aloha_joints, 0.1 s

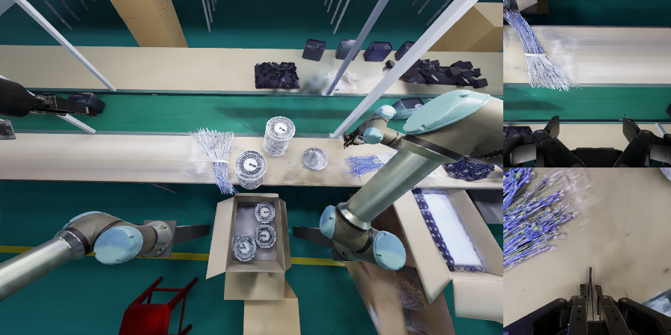R joints 60 -49 102 -144 -90 -1, 596 -650 13, 0 0 -100, 47 88 0, 14. L joints 73 -126 111 -104 -83 -14, 377 520 534, 48 0 -88, 0 100 0, 88. Camera 83 4 869, 36 0 -93, 2 -100 0
[1.273, -2.205, 1.942, -1.809, -1.443, -0.249, 1.00, 1.050, -0.851, 1.785, -2.511, -1.578, -0.020, 0.16]

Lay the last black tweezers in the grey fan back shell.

[1.273, -2.205, 1.942, -1.809, -1.443, -0.249, 1.00, 1.049, -0.856, 1.787, -2.508, -1.577, -0.018, 0.00]
